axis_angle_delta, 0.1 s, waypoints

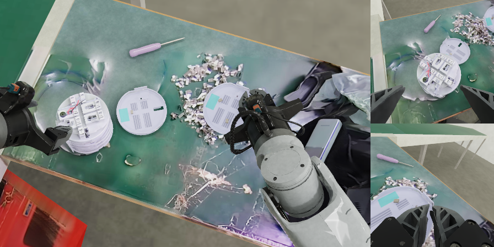R 576 -79 90, 81 29 -51, 47 -84 27, 8. L 464 279 144, 52 -30 -80, -50 -86 0, 79. Camera 101 -13 1062, 38 5 -92, 13 -99 0

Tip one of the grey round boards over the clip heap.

right position: 4.2 -0.2 1.7; rotation: -0.70 -0.57 0.43 11.3; gripper: 0.0
left position: 0.0 0.0 0.0; rotation: -0.56 0.06 0.83 0.3
